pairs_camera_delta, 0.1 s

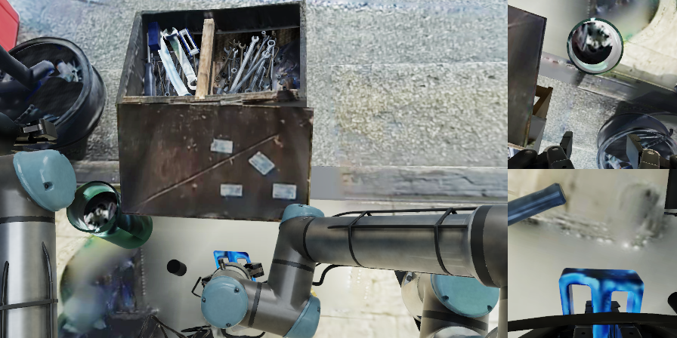R -44 235 965, 1 7 100, -97 26 -1, 20. L -411 -51 785, 4 3 100, -97 24 3, 61. Camera 1064, -13 -36 -93

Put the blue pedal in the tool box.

R: position x=-5 y=-51 z=-98 rotation rx=-1.6 ry=-8.3 rz=-10.0 grip=-20 | L: rotation rx=+0.0 ry=+0.0 rz=+0.1 grip=+1
